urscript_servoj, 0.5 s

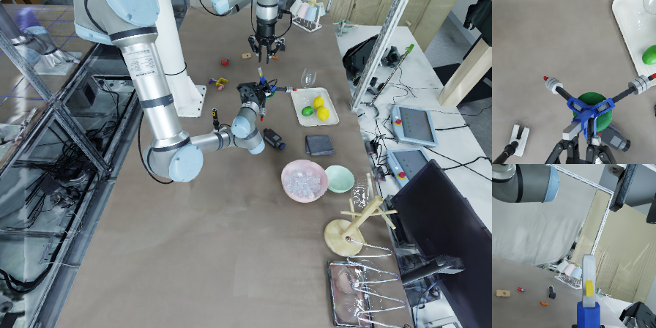R joints 37 -70 77 35 101 6, 463 -170 270, 28 96 -2, 91 -26 32, 20. L joints -36 -179 -72 -60 -114 -140, 460 -177 395, 0 -1 -100, 97 -24 0, 30. Camera 439 -1150 1009, -3 58 -82, 100 6 0
servoj([0.6537, -1.2153, 1.3433, 0.6121, 1.7660, 0.1000]) # right
rq_move(197) # right
servoj([-0.6213, -3.1284, -1.2556, -1.0460, -1.9936, -2.4485]) # left
rq_move(168) # left

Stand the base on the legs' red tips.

servoj([0.6507, -1.2226, 1.3540, 0.5987, 1.7597, 0.4330]) # right
rq_move(254) # right
servoj([-0.6213, -3.1272, -1.2556, -1.0442, -1.9935, -2.4475]) # left
